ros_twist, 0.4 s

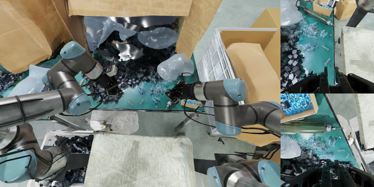R 361 -135 153, 32 57 -75, -87 49 0, 16. L 359 135 144, -10 -43 -90, -99 -4 13, 21. Camera 57 -7 745, 45 4 -89, 4 -100 -2

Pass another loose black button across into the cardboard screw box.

right_twist: {linear: {x: 0.054, y: -0.207, z: -0.048}, angular: {x: -0.30, y: 0.17, z: 0.01}}
right_gripper: {position: 0.000}
left_twist: {linear: {x: -0.011, y: 0.149, z: -0.061}, angular: {x: 0.49, y: 0.15, z: 1.09}}
left_gripper: {position: 0.021}
